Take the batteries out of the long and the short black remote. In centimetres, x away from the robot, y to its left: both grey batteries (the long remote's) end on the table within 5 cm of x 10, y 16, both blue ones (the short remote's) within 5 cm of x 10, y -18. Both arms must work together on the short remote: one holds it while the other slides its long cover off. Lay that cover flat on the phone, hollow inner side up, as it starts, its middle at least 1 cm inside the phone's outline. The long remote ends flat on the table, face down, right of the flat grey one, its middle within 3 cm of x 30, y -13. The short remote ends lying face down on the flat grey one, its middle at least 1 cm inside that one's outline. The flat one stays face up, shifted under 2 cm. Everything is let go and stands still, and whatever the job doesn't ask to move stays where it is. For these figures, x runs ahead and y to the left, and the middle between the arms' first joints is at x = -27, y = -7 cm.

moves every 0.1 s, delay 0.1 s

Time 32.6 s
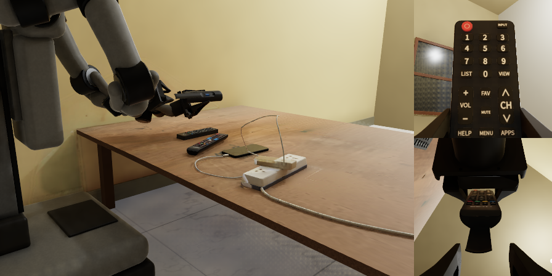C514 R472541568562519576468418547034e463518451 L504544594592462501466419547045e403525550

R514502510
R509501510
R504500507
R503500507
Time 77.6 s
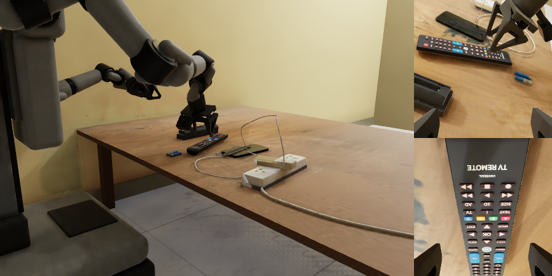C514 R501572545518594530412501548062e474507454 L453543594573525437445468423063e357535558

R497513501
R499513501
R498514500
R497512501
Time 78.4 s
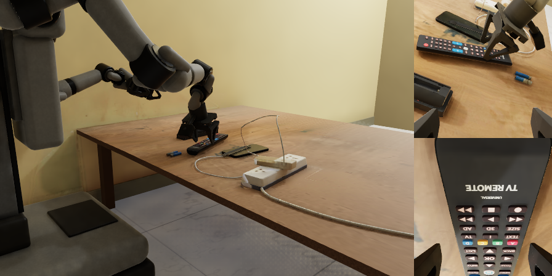C514 R501578545518594530412501548062e473509456 L453543594573525437445468423063e357535558

R499509500
R498508500
R498505500
R497504500
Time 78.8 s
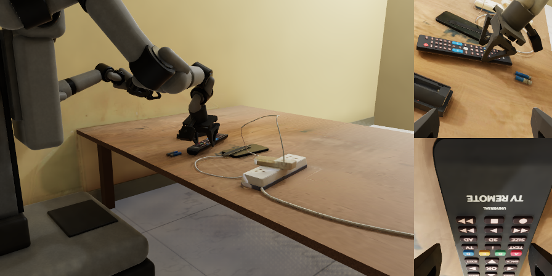C514 R502580546518594530412501548062e473510457 L453543594573525437445468423063e357535558

R498504500500500500460
R498504500500500500460
R497504499500500500460
R497503499499500501460
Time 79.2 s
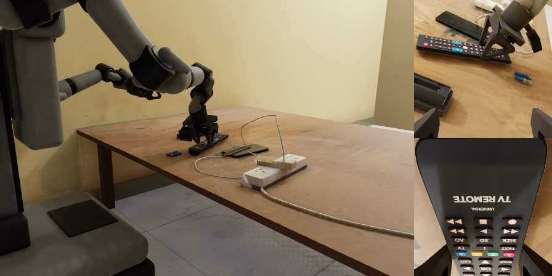C514 R502580546518594530412501548047e473510457 L453543594573525437445468423063e357535558

R497504499499500501460
R497503499500500501460
R498503498
R498503498
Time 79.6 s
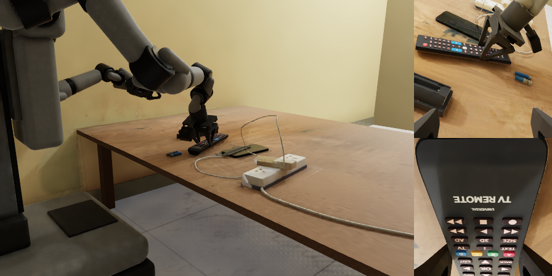C514 R502580546518594531412501548047e472510457 L453543594573525437445468423063e357535558

R498503498
R498503497
R498503497
R498503498
R497503498
R498503497
R498503497499500500514
R498503498499500500509
R497503498499499501508
hold
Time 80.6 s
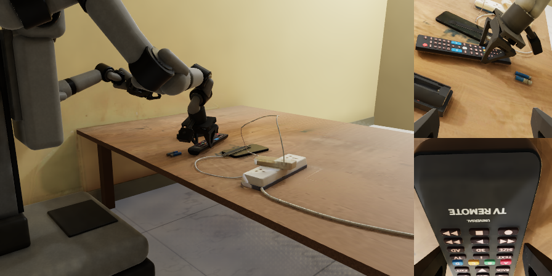C514 R500581546517594530412500548054e472510457 L453543594573525437445468423063e357535558

R504497501
R503496501
R503497501
hold
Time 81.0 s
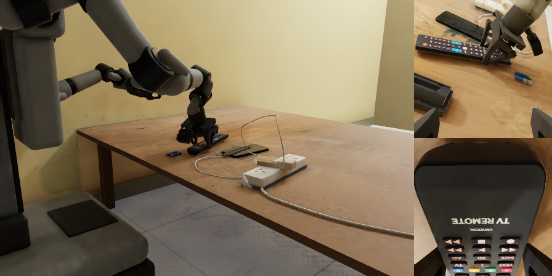C514 R500582546516594530412500548054e472510457 L453543594573525437445468423063e357535558

R501501500
R500503500
R499502500
R499501501
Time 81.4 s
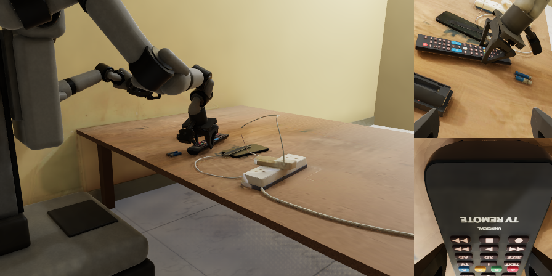C514 R501582545517594529412501548054e472510457 L453543594573525437445468423063e357535558

R499500501
R499500501
R498501501501500500460
R498500501501500500460
R500500501500500500460
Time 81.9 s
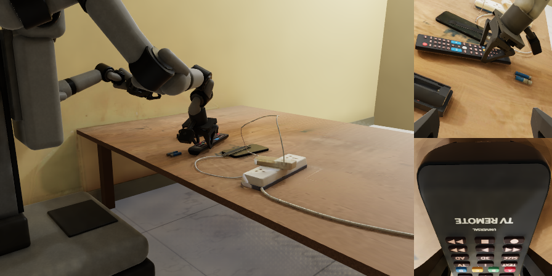C514 R501582545517594529412501548047e472510457 L453543594573525437445468423063e357535558

R500501500500500500460
R499500501500500500460
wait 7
R501486500
R500472500
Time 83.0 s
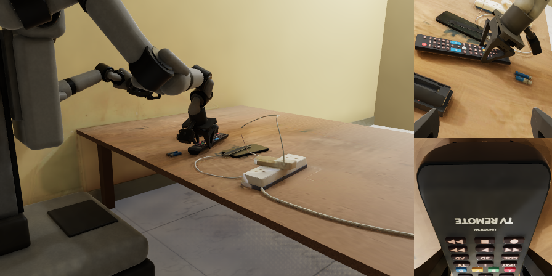C514 R500582546516594529412501548047e472510457 L453543594573525437445468423063e357535559

R500465501
R506463501501500500490 Le486491510
R500472503503501505490 Le483489513
R494478507505503509490 L499496499
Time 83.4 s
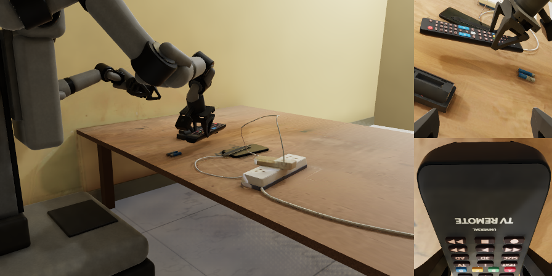C514 R498571547513594531412497547047e474507456 L453544595574527438446468422063e355534560

R490485510506504513490 L502496499
R488489512507504516490 L502496498
R489491513508504517490 L501497499e486488512
R484490515509504518490 Le485487514
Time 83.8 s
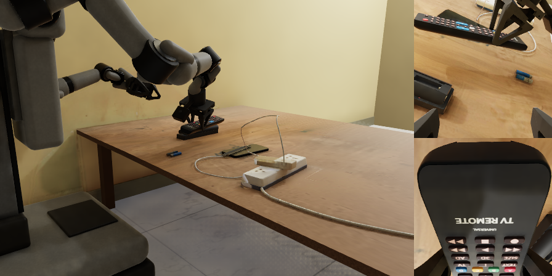C514 R494565550498592538417477551047e475507456 L453543594574525437445468423063e353532561

R483490516509504519490 L498501502
R483492514508504519490
R484491515508504519490
R483490516509505519490 Le491491508
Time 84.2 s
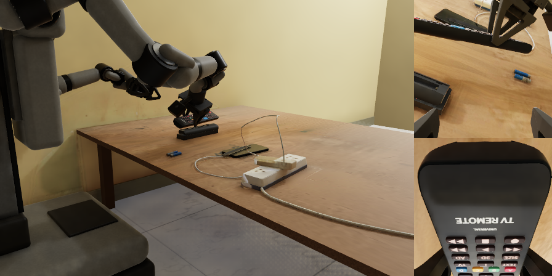C514 R488561556477584549429452551047e474508459 L453544594573525437445468423063e351530564

R484489516509505519490 Le490490509
R484490515509505519490
R485490515509505519490
R485489516509505519490
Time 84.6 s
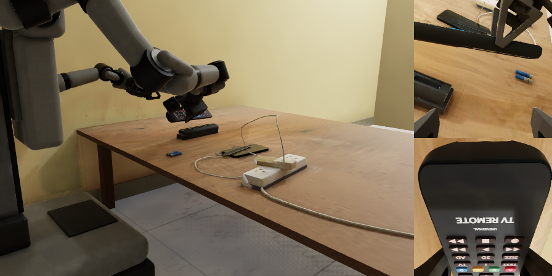C514 R480557563459568561449428547047e472512461 L453543594574525437445468423063e349528566

R485490516509504519490
R485489516510505519490 Le494493506
R485488516510505519490 Le494492506
R484489515509505519490
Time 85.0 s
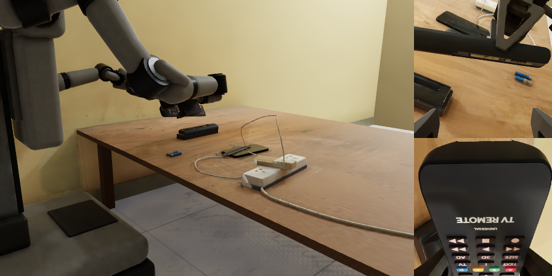C514 R474554569448548570473412539047e469517464 L453543594574525437445468423063e348527567

R486490515508505519490
R486488516509505519490
R486488516509505519490 L502500498
R486488515510505519490 L505500496
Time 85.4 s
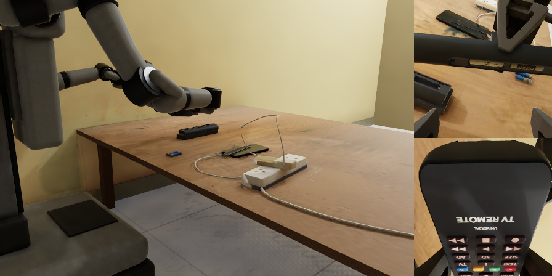C514 R468551574443529577495405532047e465521466 L453543594574525437445468423063e348526567

R487489514509505519490 L506500494
R489490513508504517490 L505500494500499500500
R493493509505503511490 L504500496
R494493507505502509490 L504500495e498498502
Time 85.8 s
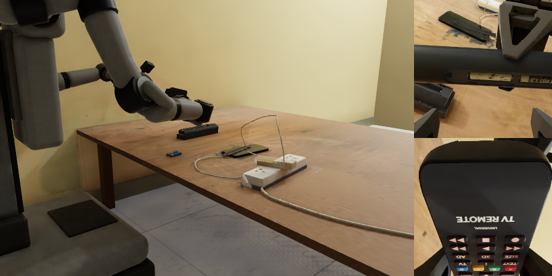C514 R462548579443507582520404521047e460526470 L455543593575525438446469422063e348526567

R495493506505502509490 L503502495e498498502
R495493507505502509490 L502501494
R497495504503502507490 L502500497
R498496503502502505490 L502500497
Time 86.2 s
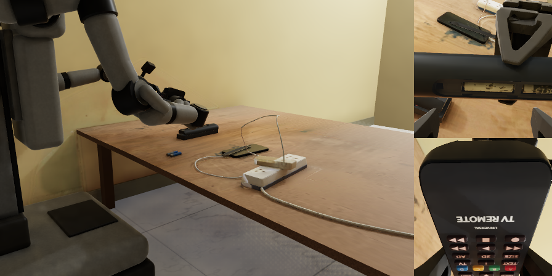C514 R460546581445497583529406516047e457528472 L456544592575525438446468422063e348526567

R498496503503502505490e492506503 L503500496
R498496504503502505490e491507505 L504501495
R498496503502501504490 L504500495
R499496502502501504490 L502500497
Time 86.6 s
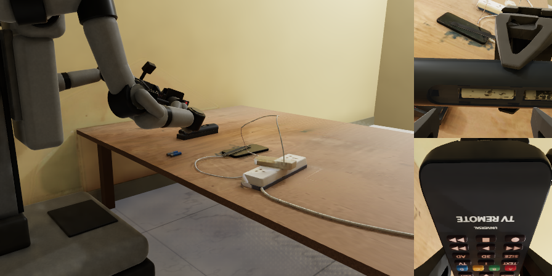C514 R459545583447492584535407513047e455530473 L457544591575525438446468422063e348526567

R499497502502501504490
R499497502502501503490
R501498500
R503498499
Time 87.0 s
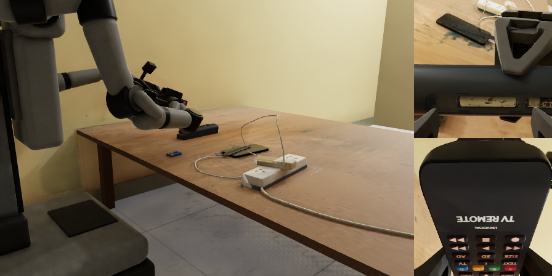C514 R458545584447490584537408512047e454531473 L457544591575525438446468422063e348527567

R503497499
R503498499
R503497499
R502498499
hold
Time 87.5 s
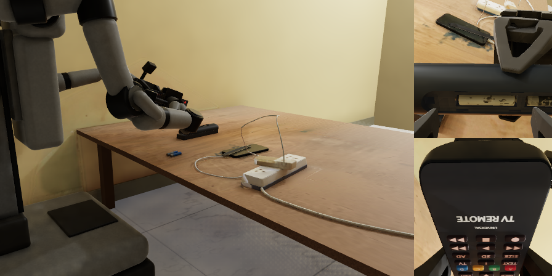C514 R459544583448489584537408511046e454531473 L457544590575525438446468422063e348527567

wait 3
L504502498500502499500
L507503496501503498500
L506502498501503498500
L504502499
